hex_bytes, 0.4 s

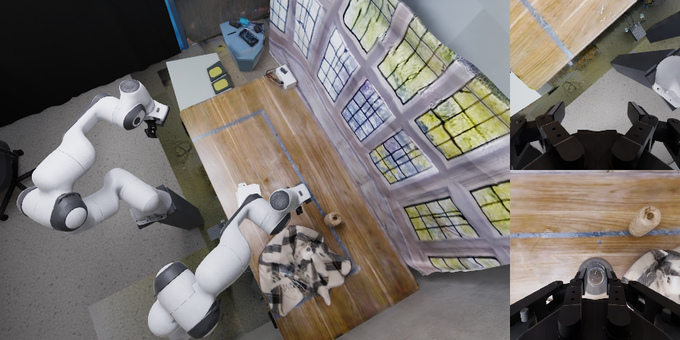R 187 1225 210, 31 94 16, 45 0 -89, 24. L -457 1173 550, -1 100 -4, -24 -4 -97, 85. Camera 1478, 0 96 28, 100 0 0

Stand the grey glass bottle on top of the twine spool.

9A28EE63F800800800B60800800800800800800005
